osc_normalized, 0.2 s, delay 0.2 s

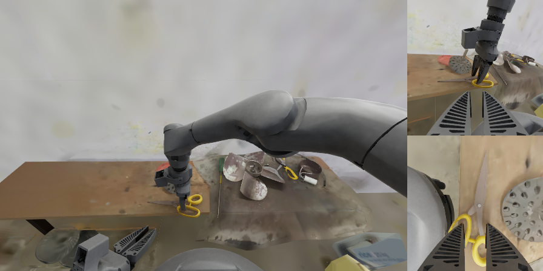R 464 109 20, 3 0 -100, 100 8 3, 47. L 296 200 116, 79 -42 -45, -36 -91 22, 25. Base. Camera 43 25 690, 81 -1 -58, 0 -100 1

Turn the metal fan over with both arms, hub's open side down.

[-0.030, 0.012, 0.037, 0.002, 0.012, 0.008, 0.20, 0.000, 0.000, 0.000, 0.000, 0.000, 0.000, 0.57, 0.000, 0.000, 0.000]
